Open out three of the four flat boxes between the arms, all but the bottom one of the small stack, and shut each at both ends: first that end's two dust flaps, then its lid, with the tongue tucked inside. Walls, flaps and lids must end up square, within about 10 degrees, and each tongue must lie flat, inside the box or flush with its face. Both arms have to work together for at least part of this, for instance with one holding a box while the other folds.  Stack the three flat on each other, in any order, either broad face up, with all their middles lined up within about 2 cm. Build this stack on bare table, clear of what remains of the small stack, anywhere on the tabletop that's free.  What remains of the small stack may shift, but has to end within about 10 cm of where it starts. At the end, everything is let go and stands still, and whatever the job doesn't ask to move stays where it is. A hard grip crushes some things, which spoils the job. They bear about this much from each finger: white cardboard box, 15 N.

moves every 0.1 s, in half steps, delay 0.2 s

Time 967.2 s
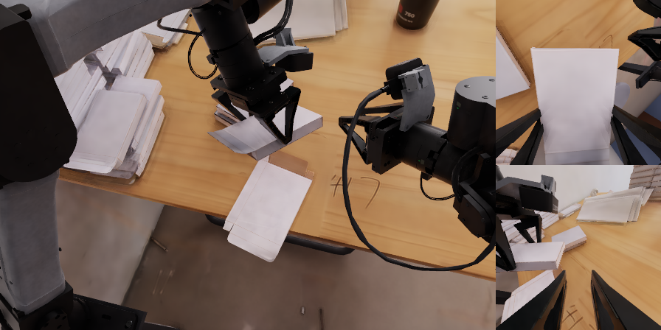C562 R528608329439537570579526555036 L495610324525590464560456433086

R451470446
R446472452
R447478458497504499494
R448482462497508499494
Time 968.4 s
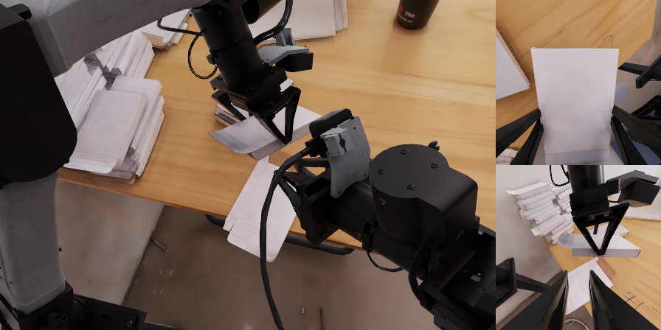C562 R501599304436539566576524560031 L495610324525590464560456433086

R464486518501506502500
R470498517
R471494518
R473494517
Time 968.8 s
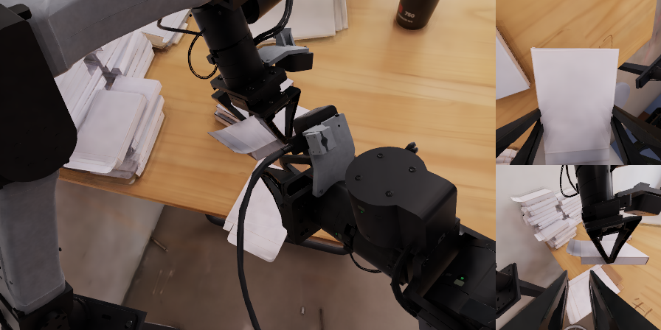C562 R496595304436537568577524559031 L495610324525590464560456433086

R473494517
R475496516
R476496515
R482496516
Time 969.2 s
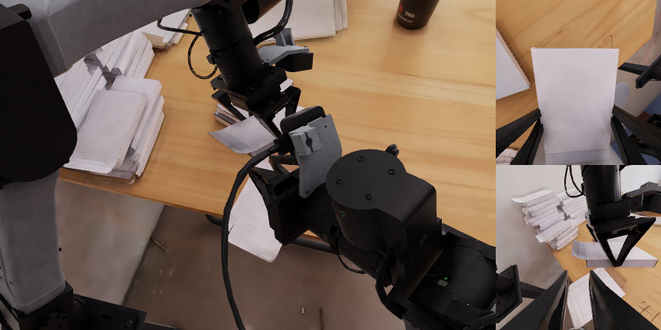C562 R493595304437537568577525558031 L495610324525590464560456433086

R485496517
R487496517
R489498516
R488498515
